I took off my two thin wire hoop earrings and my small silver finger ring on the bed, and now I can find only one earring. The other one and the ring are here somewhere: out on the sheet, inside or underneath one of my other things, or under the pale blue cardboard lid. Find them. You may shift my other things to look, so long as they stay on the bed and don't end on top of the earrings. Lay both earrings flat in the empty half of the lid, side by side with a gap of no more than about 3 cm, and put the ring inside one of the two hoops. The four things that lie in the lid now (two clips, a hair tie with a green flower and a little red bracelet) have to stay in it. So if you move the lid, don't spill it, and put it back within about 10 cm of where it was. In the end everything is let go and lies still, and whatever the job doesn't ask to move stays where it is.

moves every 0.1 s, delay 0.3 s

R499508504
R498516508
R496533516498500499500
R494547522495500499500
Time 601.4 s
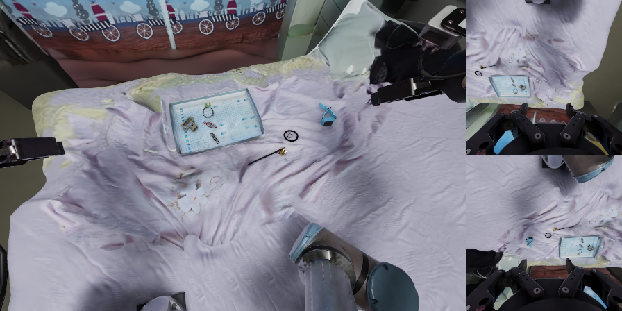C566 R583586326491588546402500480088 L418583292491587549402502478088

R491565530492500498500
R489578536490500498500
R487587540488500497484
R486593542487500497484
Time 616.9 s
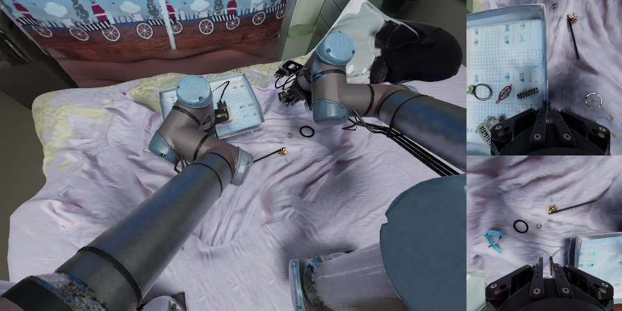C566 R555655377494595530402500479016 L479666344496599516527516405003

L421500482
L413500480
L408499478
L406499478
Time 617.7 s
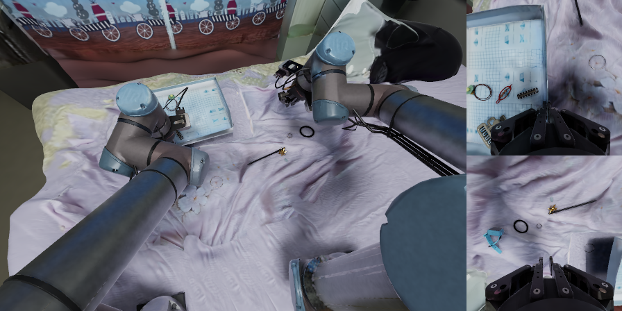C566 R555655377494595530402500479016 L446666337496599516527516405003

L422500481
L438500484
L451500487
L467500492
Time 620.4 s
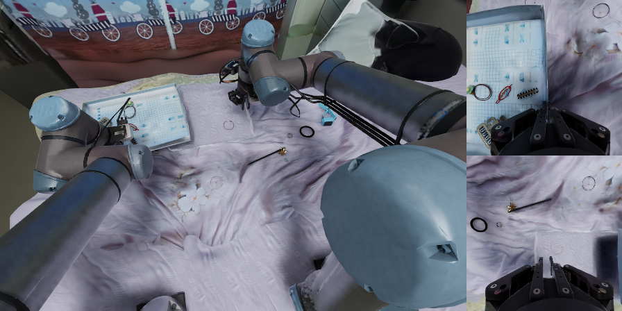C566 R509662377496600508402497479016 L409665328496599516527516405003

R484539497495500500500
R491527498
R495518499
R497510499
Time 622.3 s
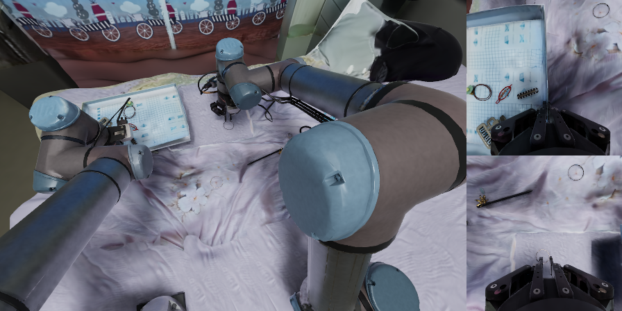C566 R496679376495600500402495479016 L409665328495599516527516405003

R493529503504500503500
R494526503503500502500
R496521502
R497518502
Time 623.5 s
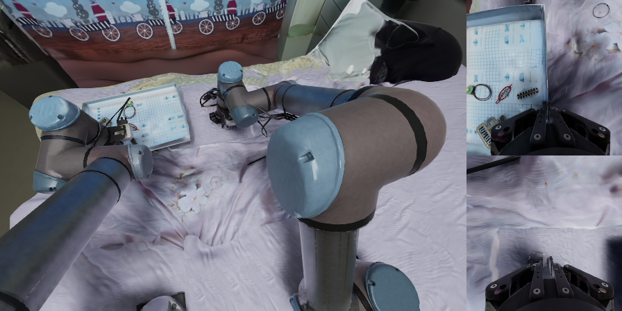C566 R493694378490599506403492479016 L409665328495599516527516405003

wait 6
R500500501
R500501501
hold
hold
hold
hold
R500500500500500500484
R500499500500500500484
R500499500500500500484
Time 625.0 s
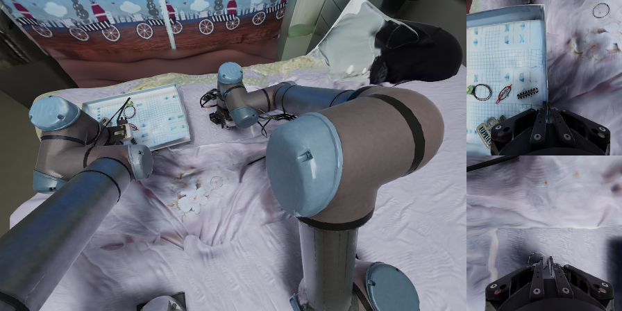C566 R493694378490599506403492479016 L409665328495599516527516405003

hold
hold
hold
hold
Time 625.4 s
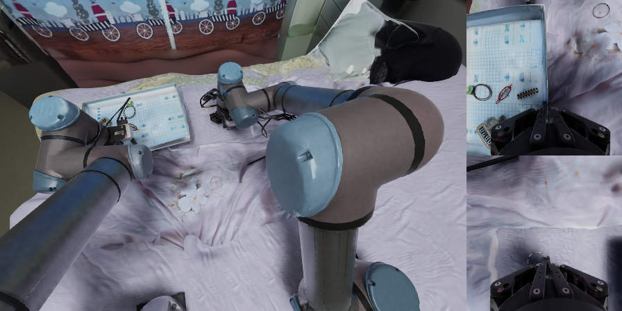C566 R493694378490599506403492479003 L409665328495599516527516405003

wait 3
R501491500
R501483500
R508465500
R514450500499500500498
R536441506498500499498
R555437510498500498498
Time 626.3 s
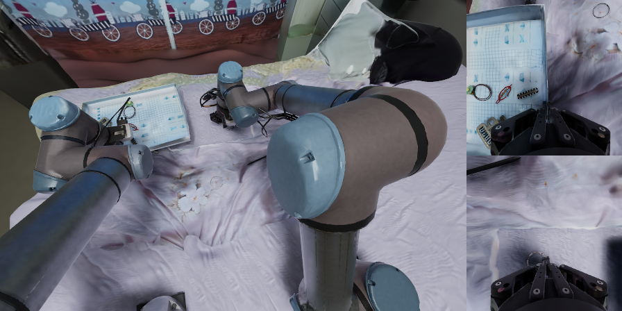C566 R493692377490599506403492479002 L409665328495599516527516405003

R575444516497500497498
R590452521497500496498
R597460523497500496498
R600466524497500496498
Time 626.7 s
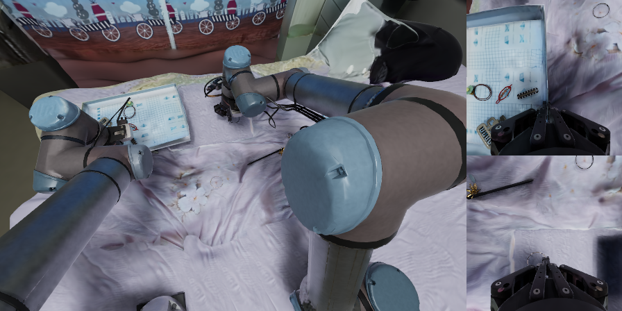C566 R500680378491599504403492479002 L409665328495599516527516405003

R592472522497500496498
R583476520497500496498
R566481516497500497498
R552485513498500498498
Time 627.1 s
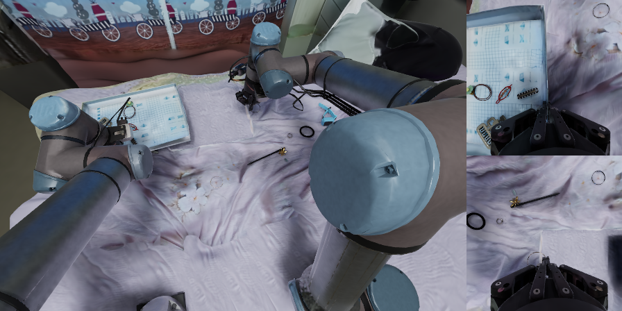C566 R522669384494600502402494479002 L409665328495599516527516405003

R535490509
R521494506
R512497503
R506498502
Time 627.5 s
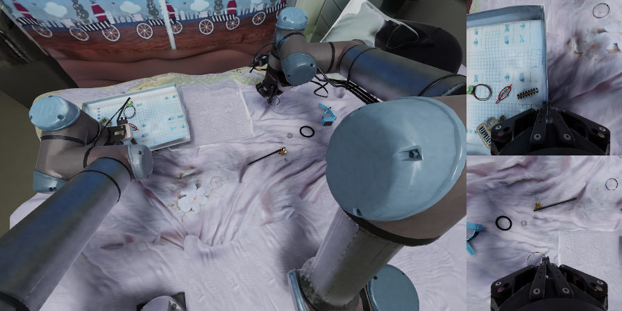C566 R541664388497600499402496479002 L409665328495599516527516405003

R503499501
R502499501
hold
hold
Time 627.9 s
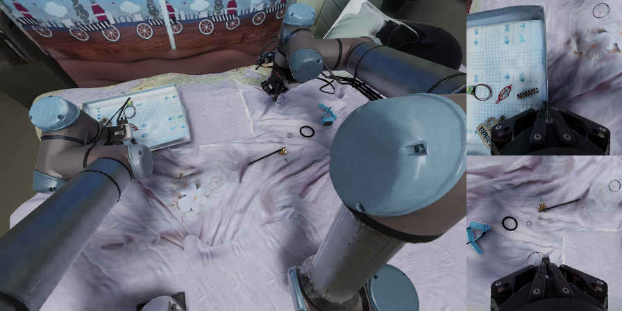C566 R543663389497600499402497479002 L409665328495599516527516405003

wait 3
L508500502
L517500504
L536500508
L552500511
L569500515
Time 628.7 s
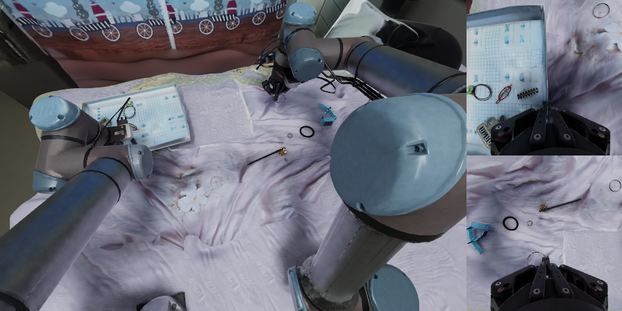C566 R544663389497600499402497479002 L410665329496599516527516405003

L582500517
L589501518
L593501519499501500497
L593500519
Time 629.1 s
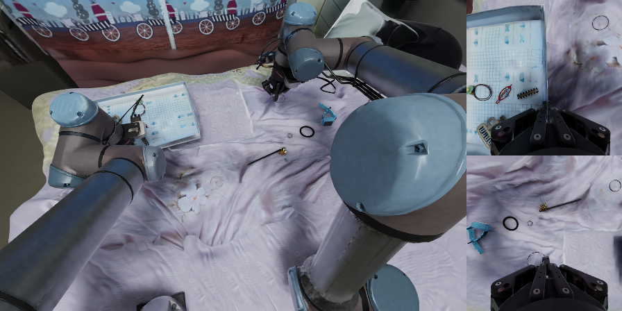C566 R544663389497600499402497479002 L421665331496599516527517405003

L591501519
L587501518
L583501517
L577503516499501500497
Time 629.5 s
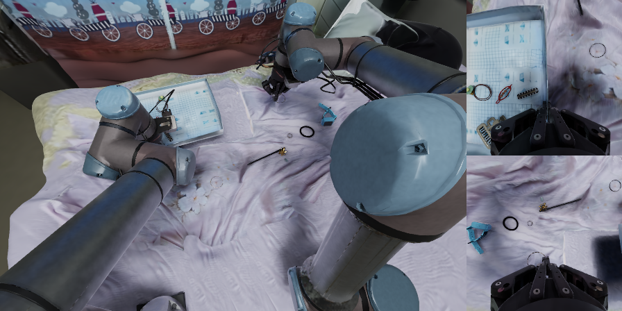C566 R544663389497600499402497479002 L442665336496599516526516405003

L572504515
L564512513
L556520511
L544529508499501500497
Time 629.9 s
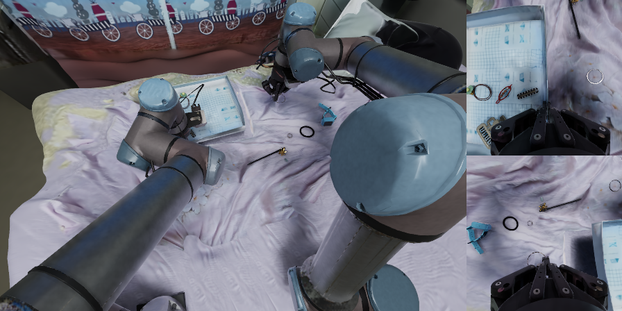C566 R544663389497600499402497479002 L465665341496599515526516405003

L534535507
L522537505
L514538503
L508535501
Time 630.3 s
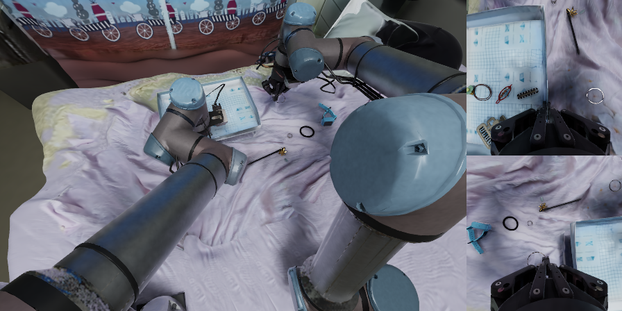C566 R544663389497600499402497479002 L476669343496599515525515404003

L504532500499501500497
L502527499
L501523499
L501518499
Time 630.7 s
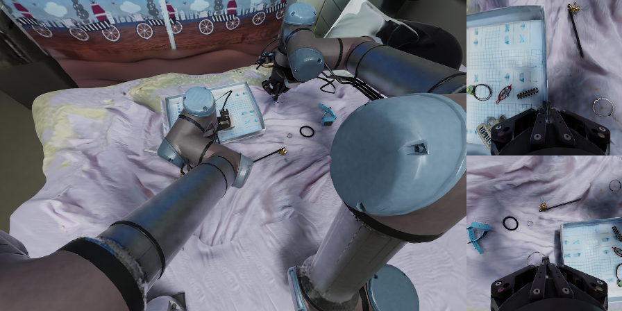C566 R544663389497600499402497479002 L481678344496599514525515404003

L500515499
L500510499
L500507499
L500504499500501500521
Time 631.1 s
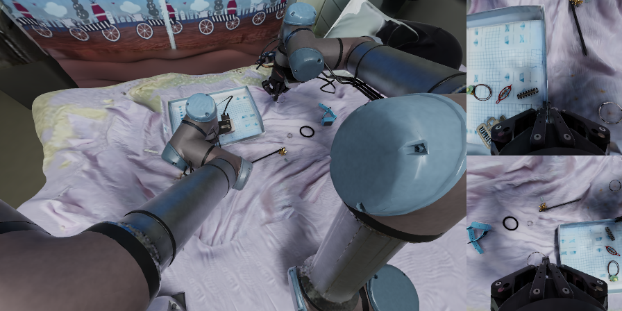C566 R544663389497600499402497479002 L481683344497599514524514404003

L500503499500501500521
L500502499500500500521
L500502499500500500521
L500501499500500500511
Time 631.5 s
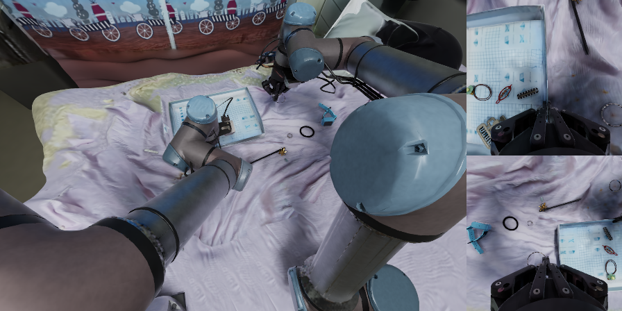C566 R544663389497600499402497479002 L481685344497599514524514404003

hold
hold
hold
L500491499
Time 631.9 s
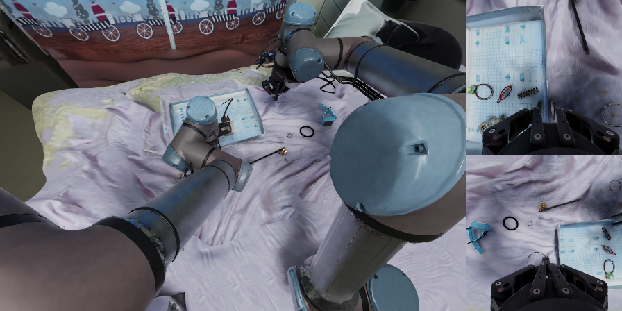C566 R544663389497600499402497479002 L481685344497599514524515404024

L500482498
L499464494
L498448492
R493501497 L485434484
R486502495 L472426478
R470503490 L453429470
R456504486 L438436463
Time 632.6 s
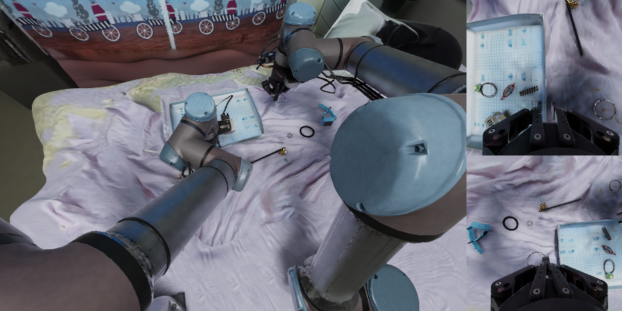C566 R543663389497600499402497479002 L481677342497599514524514404024

R443505482 L426445458
R433507479 L419452456
R430509478 L415456455
R429510477 L413458454
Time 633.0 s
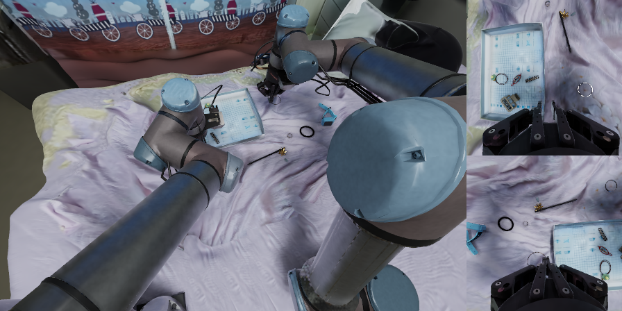C566 R537663387497600499402497479002 L471662336497599514524515404024

R433513479 L412459454
R437516481501500499498 L412460454
R446523483 L415461455
R453529486 L418462456
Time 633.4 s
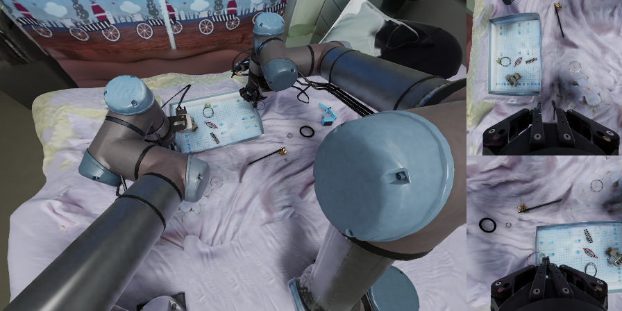C566 R521665382497600499402497479002 L451651326497599514524515404024

R464535489 L427466461
R473539492 L435470465
R482540494 L449475473
R488539496 L460480479
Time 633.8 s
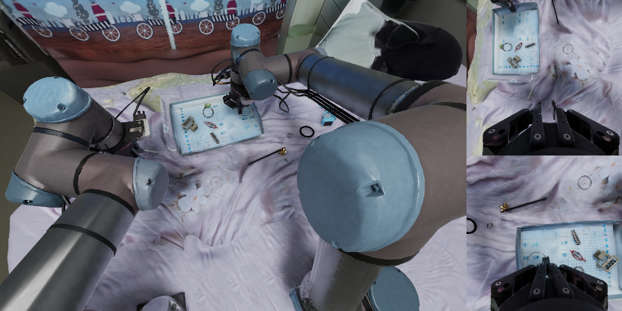C566 R506671377497600500402498479002 L428641314497599514524514404024

R493535498 L473487486
R496532499 L483491491
R498527499 L491495495
R499524499 L495496498
